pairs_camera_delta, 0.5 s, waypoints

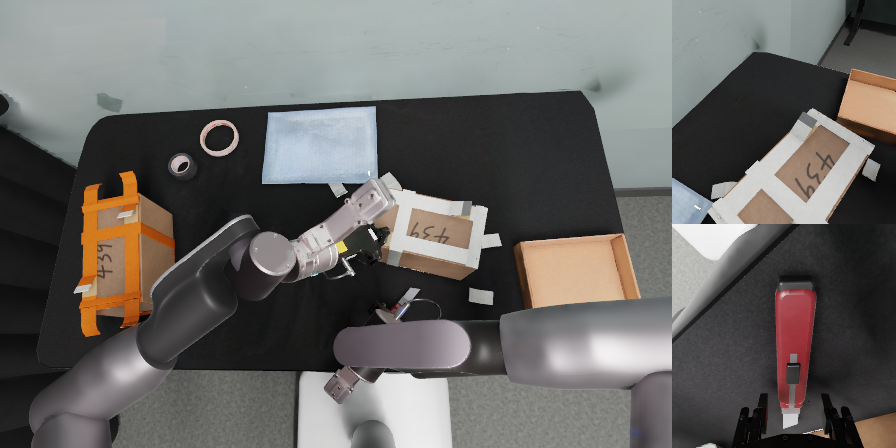R 112 195 799, 21 8 97, -75 -63 22, 47. L 85 16 697, 73 -20 66, 49 82 -28, 0. Camera 863, -8 -28 -96

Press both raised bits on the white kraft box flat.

R: position x=+53 y=-53 z=-107 rotation rx=-3.3 ry=-17.3 rz=+28.2 grip=-11 | L: position x=+0 y=+0 z=-1 rotation rx=+0.1 ry=+0.0 rz=+0.1
